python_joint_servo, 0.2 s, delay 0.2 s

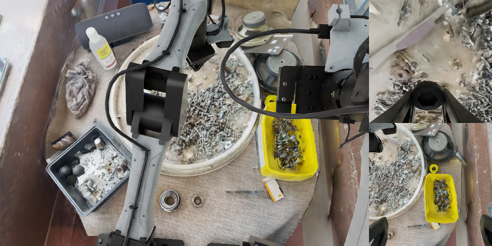R joints -13 76 97 -84 -6 -12, 271 -170 317, 47 0 -88, 1 -100 1, 98. L joints -11 148 142 -85 0 49, 480 34 60, -2 1 -100, -86 -50 1, 33. Camera 58 1 718, 35 6 -93, 8 -100 -4
right.servo_j([-0.229, 1.328, 1.701, -1.463, -0.101, -0.211])
right.gripper.move(0.098)
left.servo_j([-0.194, 2.589, 2.484, -1.491, -0.005, 0.854])
left.gripper.move(0.033)

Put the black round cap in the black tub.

left.servo_j([-0.179, 2.511, 2.499, -1.511, -0.001, 0.872])
left.gripper.move(0.022)
